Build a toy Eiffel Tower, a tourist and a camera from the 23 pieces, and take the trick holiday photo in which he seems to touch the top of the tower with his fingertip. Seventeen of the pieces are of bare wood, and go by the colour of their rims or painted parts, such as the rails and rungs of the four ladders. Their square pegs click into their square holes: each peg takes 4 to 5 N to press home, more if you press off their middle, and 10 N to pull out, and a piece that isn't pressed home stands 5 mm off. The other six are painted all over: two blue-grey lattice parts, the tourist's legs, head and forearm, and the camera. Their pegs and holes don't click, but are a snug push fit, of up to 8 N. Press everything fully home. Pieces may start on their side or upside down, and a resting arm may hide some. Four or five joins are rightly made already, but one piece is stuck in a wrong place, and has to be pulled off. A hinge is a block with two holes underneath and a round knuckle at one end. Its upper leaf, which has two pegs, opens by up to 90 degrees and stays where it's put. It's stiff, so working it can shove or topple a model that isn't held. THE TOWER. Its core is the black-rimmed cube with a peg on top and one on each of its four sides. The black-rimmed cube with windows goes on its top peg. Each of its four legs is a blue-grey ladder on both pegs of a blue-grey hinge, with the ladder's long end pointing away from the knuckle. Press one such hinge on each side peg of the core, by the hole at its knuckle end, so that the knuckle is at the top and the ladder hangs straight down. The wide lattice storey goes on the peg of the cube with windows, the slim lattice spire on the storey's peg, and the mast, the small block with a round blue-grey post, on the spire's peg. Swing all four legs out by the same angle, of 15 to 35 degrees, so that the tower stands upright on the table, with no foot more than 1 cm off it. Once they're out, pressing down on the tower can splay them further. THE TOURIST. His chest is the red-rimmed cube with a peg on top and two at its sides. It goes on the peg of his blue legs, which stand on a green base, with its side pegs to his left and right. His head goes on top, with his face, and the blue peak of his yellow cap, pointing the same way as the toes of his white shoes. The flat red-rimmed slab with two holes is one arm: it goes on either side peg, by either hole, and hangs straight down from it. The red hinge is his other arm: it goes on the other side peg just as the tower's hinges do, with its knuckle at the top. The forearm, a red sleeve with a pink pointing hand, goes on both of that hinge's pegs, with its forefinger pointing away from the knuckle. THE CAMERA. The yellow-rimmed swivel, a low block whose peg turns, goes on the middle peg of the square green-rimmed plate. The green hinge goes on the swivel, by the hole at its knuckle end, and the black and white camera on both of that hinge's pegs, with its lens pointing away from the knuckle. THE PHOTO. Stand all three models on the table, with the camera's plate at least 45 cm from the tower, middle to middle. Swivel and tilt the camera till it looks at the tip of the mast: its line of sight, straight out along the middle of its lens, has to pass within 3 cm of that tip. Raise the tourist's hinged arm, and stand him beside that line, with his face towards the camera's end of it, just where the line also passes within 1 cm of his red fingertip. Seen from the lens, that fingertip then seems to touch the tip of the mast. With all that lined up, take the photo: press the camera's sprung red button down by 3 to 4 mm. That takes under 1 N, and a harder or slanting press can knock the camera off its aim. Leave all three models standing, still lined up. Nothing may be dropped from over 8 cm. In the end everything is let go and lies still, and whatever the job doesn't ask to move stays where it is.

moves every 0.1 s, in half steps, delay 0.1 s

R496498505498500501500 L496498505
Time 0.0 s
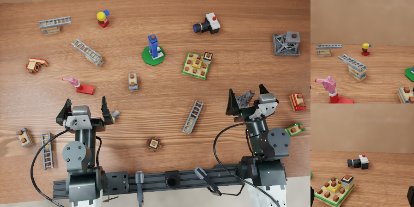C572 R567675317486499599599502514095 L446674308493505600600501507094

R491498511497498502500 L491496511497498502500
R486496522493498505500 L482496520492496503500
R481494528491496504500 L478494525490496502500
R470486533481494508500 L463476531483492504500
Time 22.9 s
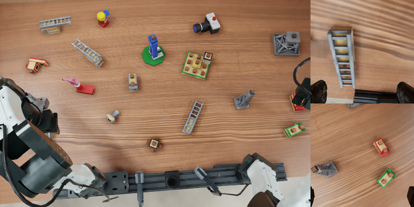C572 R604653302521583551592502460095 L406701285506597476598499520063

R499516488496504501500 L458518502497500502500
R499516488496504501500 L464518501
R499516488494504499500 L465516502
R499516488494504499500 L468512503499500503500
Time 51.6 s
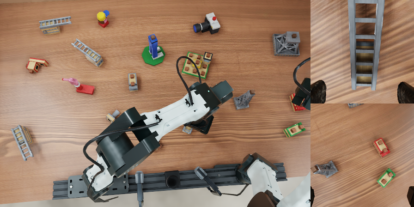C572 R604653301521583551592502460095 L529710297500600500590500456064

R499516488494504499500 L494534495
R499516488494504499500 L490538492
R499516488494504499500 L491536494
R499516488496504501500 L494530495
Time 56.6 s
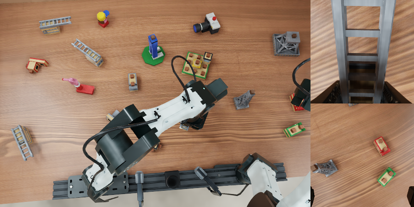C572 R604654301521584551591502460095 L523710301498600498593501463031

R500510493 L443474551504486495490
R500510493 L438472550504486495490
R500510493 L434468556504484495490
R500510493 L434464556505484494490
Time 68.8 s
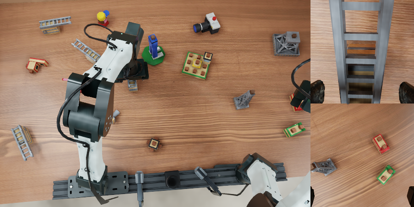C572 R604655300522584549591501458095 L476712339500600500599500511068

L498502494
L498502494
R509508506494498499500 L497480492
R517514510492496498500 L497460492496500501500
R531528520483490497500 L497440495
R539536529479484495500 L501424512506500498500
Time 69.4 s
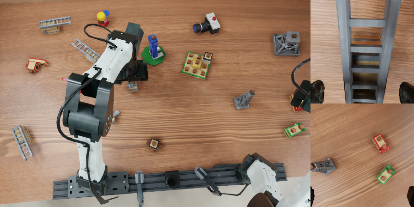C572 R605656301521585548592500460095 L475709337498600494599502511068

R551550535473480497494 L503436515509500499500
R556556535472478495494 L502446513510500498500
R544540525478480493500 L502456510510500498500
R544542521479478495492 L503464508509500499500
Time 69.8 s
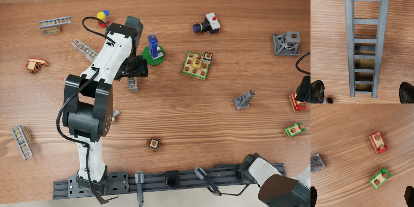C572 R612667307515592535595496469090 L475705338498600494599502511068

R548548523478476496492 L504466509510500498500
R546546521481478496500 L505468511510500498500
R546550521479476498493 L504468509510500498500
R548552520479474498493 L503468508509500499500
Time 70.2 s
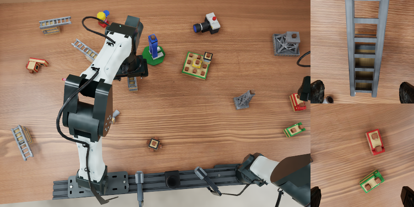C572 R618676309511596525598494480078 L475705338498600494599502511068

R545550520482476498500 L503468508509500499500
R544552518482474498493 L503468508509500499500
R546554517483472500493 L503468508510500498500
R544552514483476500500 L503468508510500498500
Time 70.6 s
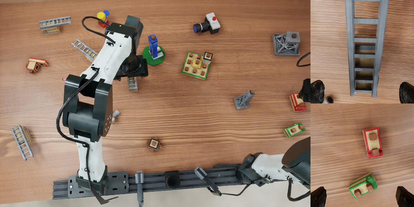C572 R624688311505599513600496494069 L476704338498600495599502511068

R541556510484476501493 L505472507508500497500
R538548510487476502493 L503478505506500498500
R536546509487478502500 L503480505
R528532509493482500500 L502480503
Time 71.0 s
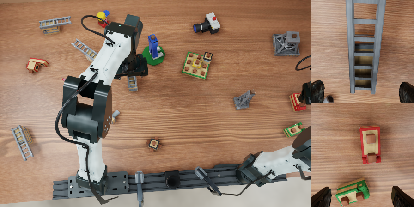C572 R627697312500600504600500503062 L476703338499600496599502511068

R526526509496486498500 L503480505
R523522508499490498500 L503480505
R519526506497492499500 L503480505
R514526503496494501500 L502482503
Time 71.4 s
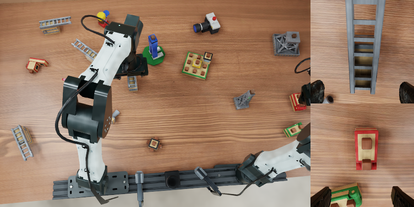C572 R629701313500600503600500509062 L476703338499600496599502511068

R510524500496494501500 L502482503
R509522499 L502482503
R506526498 L502484503
R504528495 L502484503
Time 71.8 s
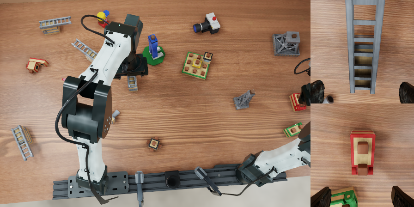C572 R631702313501600503599499511062 L476703338499600496599502511068

R503530493 L502484503
R503526493 L502484503
R502520496 L502484503
R502516496 L502484503
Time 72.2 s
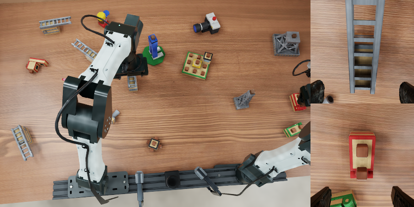C572 R630704313501600503599499511062 L476703338499600496599502511068

R502514496 L502484503
R502514496 L501484502
R502514496 L502486503
R502512496 L501488502
R502508496 L501490502
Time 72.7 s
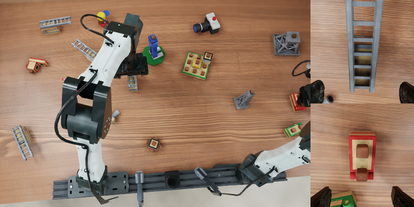C572 R631706313500600502599500511062 L476702339499600497599501511068

R502504499 L501490502
L501490502
L501490502
L501492502
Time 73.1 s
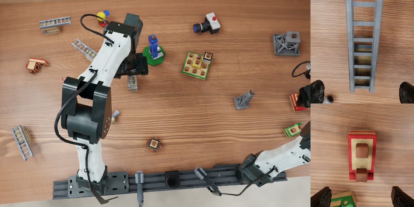C572 R631706313500600501599500511062 L476702339499600498599501511068

L501494502
hold
hold
hold
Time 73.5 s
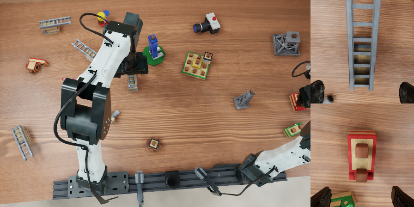C572 R631706313500600501599500512062 L476701339499600499599501511068

hold
R499514498
R501528497
R498538494
R498538494
R497526495
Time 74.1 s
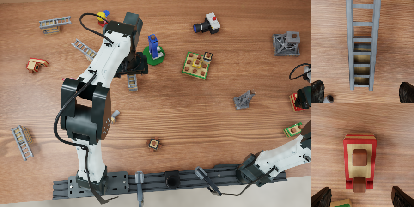C572 R631712313500600502599499511062 L476701339499600499599501511068

R498522497
R499518498
R498520497
R498518497
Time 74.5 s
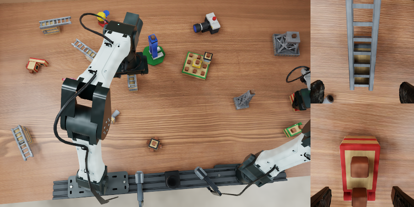C572 R631715313500600502599500511062 L476701339499600499599501511068

R498514497
R499512498
R499512498
R499510498
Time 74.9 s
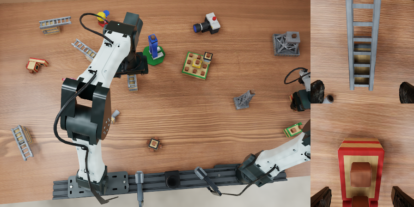C572 R631717313500600502599500511062 L476701339499600499599501511068

R497506499
hold
hold
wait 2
R498500501500502500460
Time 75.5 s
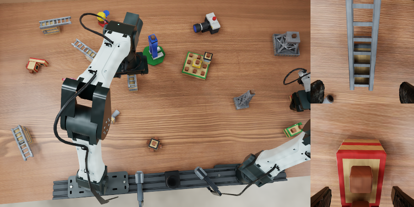C572 R631718313500600501599500511062 L476701339499600499599501511068

R498500501500502500460
R500500500500500500476
R500500500500500500486
R498500501500500500486
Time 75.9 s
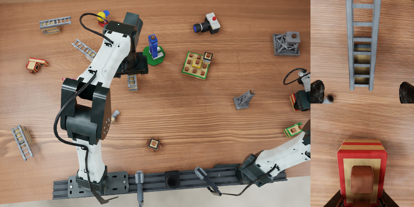C572 R631718313500600501599500511031 L476701339499600499599501511068

R498500501500502500486
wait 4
R505474504503500498490 L488496501500496500500
R510448508504500495490 L475492503500492500500
R503422518505498494490 L456486506500486500500
R498400533509494492490 L439478511502482499500
R482402551512488489490 L429474510504480499500
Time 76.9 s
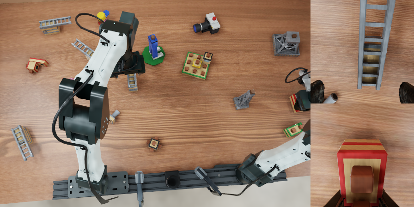C572 R630713311497600498599503512031 L470699339499600497599501517068

R465412568515482490490 L429472510504480499500
R460430565512480492490 L437476507503482501500
R452444560508480494490 L437478507502482499500
R444450560509478496490 L434480507502480499500
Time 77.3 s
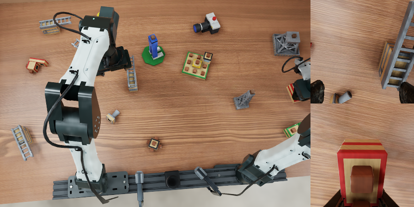C572 R622705320498600499597502523031 L460695340500600499596501528068

R443458559508478497490 L434480507502480499500
R441460555508478497490 L440482505500482500500
R438462555509476499490 L447486505500486500500
R433464554507476500490 L450492505500486500500
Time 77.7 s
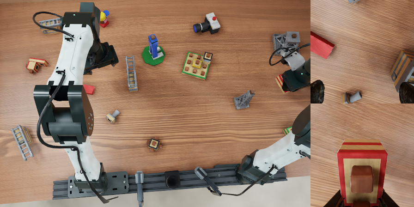C572 R612702327499600500593501537031 L450691341500600499592500538068

R428466550507476500490 L456498504498488501500
R424470548507476500490 L463500503497490499500
R423474544506476501490 L470502502497492499500
R421476540506476501490 L480508502497494499500
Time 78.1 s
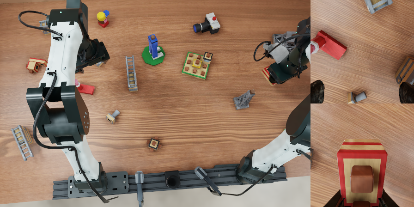C572 R598699334499600500586501552031 L443688342500600501590500544068

R420476539506476501490 L488514501
R419476534504476502490 L494514499
R417476531504476502490 L494514499
R414478528506476501490 L496514501
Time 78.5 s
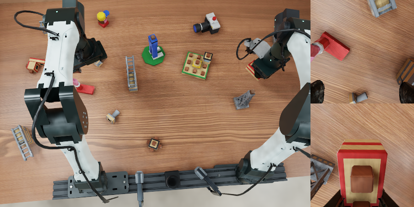C572 R587698337499600500578501562031 L443688342500600501590500544068

R413478526506476501490 L496514501
R413478522506476501490 L496514501
R412480517504478502490 L494516499
R413480514504478502490 L494516499
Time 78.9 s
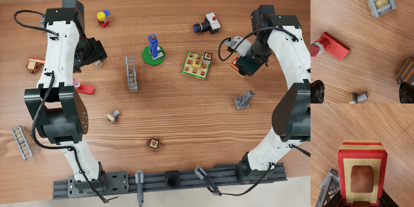C572 R571697340499600500567501574031 L443688342500600501590500544068

R412482510504478502490 L496516498
R410482507505476504490 L496516498
R412484503505476504490 L496516498
R410484499505476504490 L494516499
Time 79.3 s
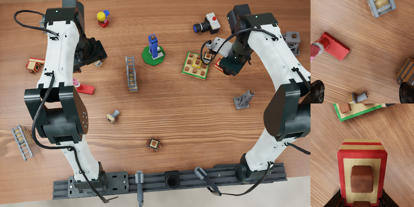C572 R559697339499600500557501582031 L443688342500600501590500544068

R409486495505478504490 L494516499
R409486492504478502490 L494516499
R409488488502478503490 L496516498
R409488485505478504490 L496516498
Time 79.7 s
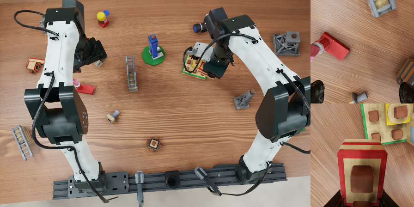C572 R545697337499600499545501589031 L443688342500600501590500544068

R413490483505478504490 L496516498
R414490477503478505490 L497516499
R412494475502476503490 L497516499
R412494475503478505490 L497516499
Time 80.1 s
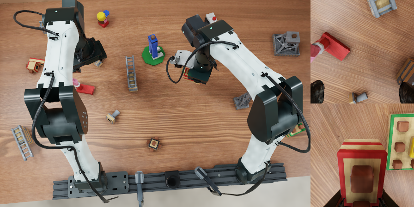C572 R533698332500600498532501595031 L443688342500600501589500545068

R412494471505478507490 L497514499
R414494467505478507490 L497512499
R417496465503478505490 L499512498
R418502459503478505490 L499512498
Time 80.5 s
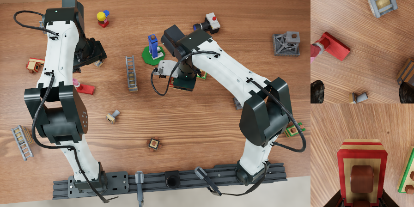C572 R521699326500600499519501598031 L443688342500600501589500545068

R419504457503478505490 L499512498
R424504453501478504490 L499512498
R429512447499478503490 L499512498
R431516446499478503490 L499512498
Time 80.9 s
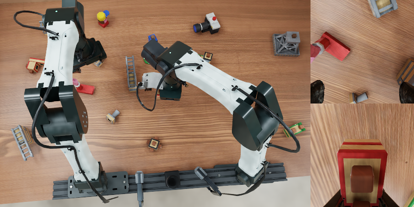C572 R509702318500600500506500600031 L443689342500600500589500545068

R434516443499478503490 L499508498
R446530443498482501490 L499506498
R457540449498484501490 L499504498
R469542456497488499490 L500504500
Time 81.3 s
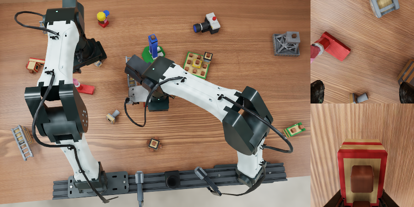C572 R499706311498600502494498600031 L442689342500600499589500545068

R480528468497492499490 L500504500
R486526480
R492526488
R496528491
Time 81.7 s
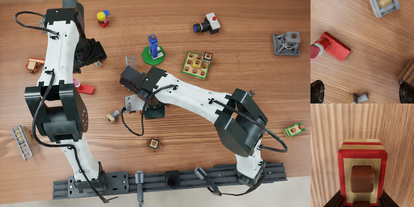C572 R497712308499600502491498600031 L442689342500600499589500545068

R498526490
R496520491
R496516491
R496516491
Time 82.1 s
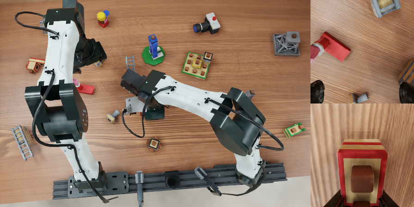C572 R497715308499600501491499600031 L442690342500600499589500545068

R496512491
R496510491
R494510492
R494508492
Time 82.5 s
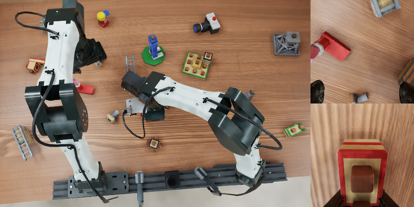C572 R497717308499600501491499600031 L442690342500600499589500545068

R496508491
R496504491
R494502492
R494502492
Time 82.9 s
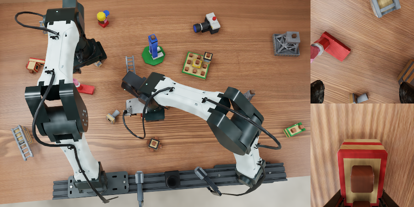C572 R498718308499600501491499600031 L442690342500600499589500545068

R494500492
R494500492
R494500492
R494500492
R494502492
R494500492
R494500492
R494500492
R494500492
R494500492
R495500493498500501538
R495502493498498501538
R497500495498500501523
hold
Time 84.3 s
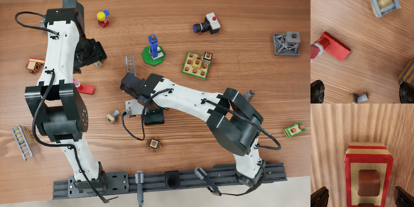C572 R497718306499600501490499600068 L442690342500600499589500545068

hold
hold
R497476507499500503500 L500498500499506503500
R495450513503502505500 L500494500500512507500
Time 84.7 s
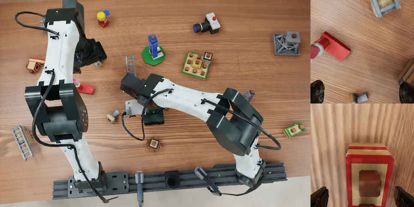C572 R497717306500600500491500600068 L442690342500600499590500545068

R493428515505502507500 L502488499501522509500
R487410516507502510500 L503484498502530510500
R498396508508502512500 L498486497501536512500
R508384502509500513500 L495490493501540512500
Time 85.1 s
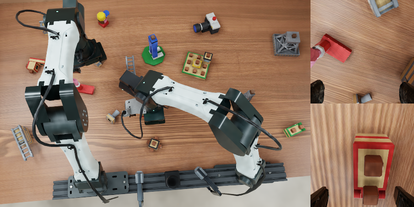C572 R498711305503600498491502600068 L442690342499600499593501536068

R508394502510500515500 L494492495500536510500
R512396499510500515500 L494492492499538513500
R523400491508500512500 L496492491500540514500
R522408490508500512500 L496492491500538514500
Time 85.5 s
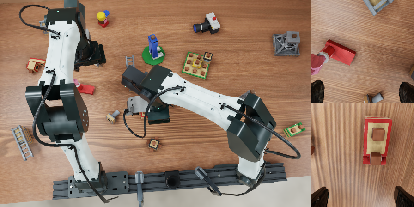C572 R503699302503600498491502600068 L441690341496600498598504521068

R520404491510500515500 L496488491500542514500
R524402488509500513500 L494484492501548516500
R522410490508500512500 L494484492501554516500
R514418493509500513500 L494482492503556518500
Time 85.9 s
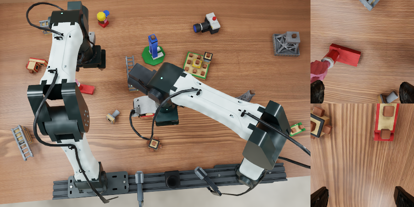C572 R508689299502600499491501600068 L441692340492600496600509501068

R509452499507500510500 L493478490503556518500
R505478504506500505500 L493478490501556519500
R503484505 L493478490499556520500
R505484504 L493480490498558518500
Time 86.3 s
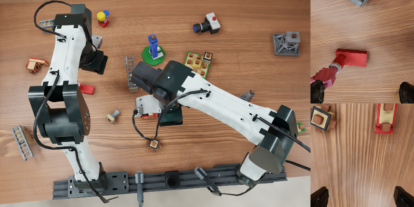C572 R509686298501600499491501600068 L440693339485599497596514475068

R505484504 L492482491498558518500
R505484504 L492482491498556518500
R505484504 L493482490496556519500
R505484504 L493482490496556519500
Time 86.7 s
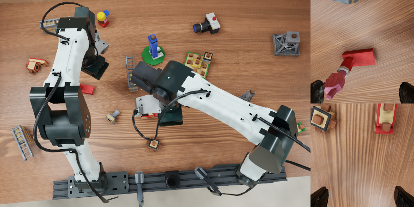C572 R509686298501600499491501600068 L439694338479598498586517451068

R504486502 L493482490496556519500
R504490502 L492484488495556518500
R504496502 L492484488494556519500
R504498502 L493484490494556519500
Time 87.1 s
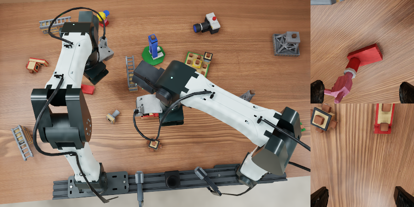C572 R509684298499600501491499600068 L438696337473596500567519428068

L493486490492556520500
L493486490492556520500
L493486490490554521496
L492486488489554520500
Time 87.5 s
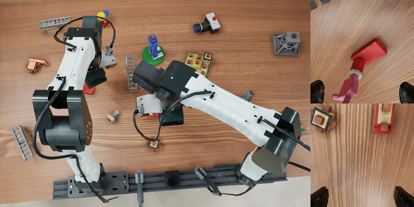C572 R509684298499600501491499600068 L438698336468595501548518414066

L493488490489554520500
L492488491489554520500
L493490490488554521500
L492490488488552521500
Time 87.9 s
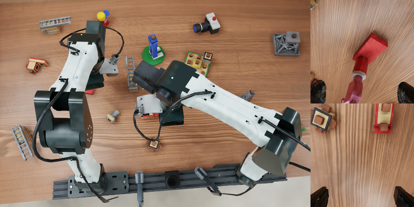C572 R509684298498600501491499600068 L437700335462593503525513404064

L492492488486552522500
L492492488486552522500
L493494490486552522500
L493496490485550520500
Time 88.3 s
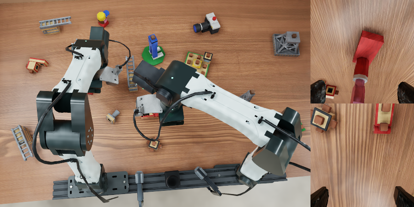C572 R509684298498600501491499600068 L436703333457590505500506400064

L490498492490538517500
L487498495495526513500
L487496495498518511500
L488494496500514510500
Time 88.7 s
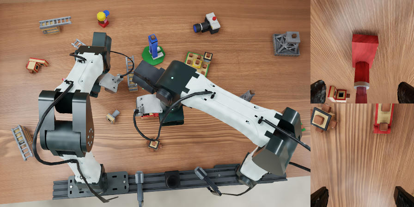C572 R509684298499600501491499600068 L435706332454588507486500401064

L491490497500510507500
L489490498500508507500
L487494499502506506500
L484500499502504506500
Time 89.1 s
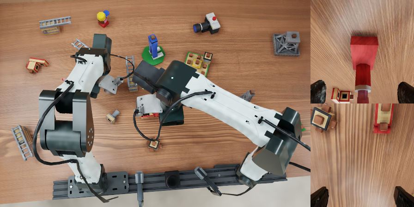C572 R509684298499600501491499600068 L434707333453588508482499402064

L485498493502502506500
L488494494500502507500
L491492494
L492490496
